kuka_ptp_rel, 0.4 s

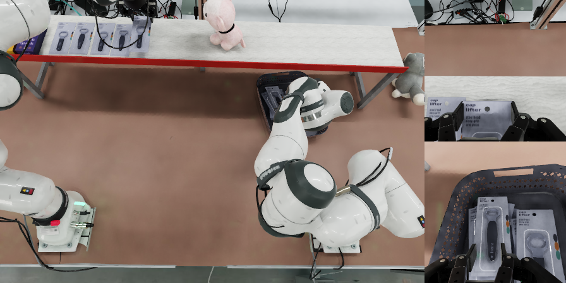R joints -65 -66 100 -155 128 122 -70, 452 -365 70, 49 30 -82, 26 -95 -19, 40. L joints -10 21 -21 -87 18 120 -34, 663 229 326, 26 0 -96, -2 -100 -1, 68. Camera -165 -25 1075, 40 -2 -92, 0 -100 2

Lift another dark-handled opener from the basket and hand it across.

R: PTP_REL {A1 -3.11, A2 -0.66, A3 4.18, A4 2.26, A5 4.05, A6 0.66, A7 -1.52}
R: GRIP(40.0)
L: PTP_REL {A1 0.23, A2 -0.06, A3 0.18, A4 -2.59, A5 0.16, A6 2.82, A7 -0.94}
L: GRIP(28.3)
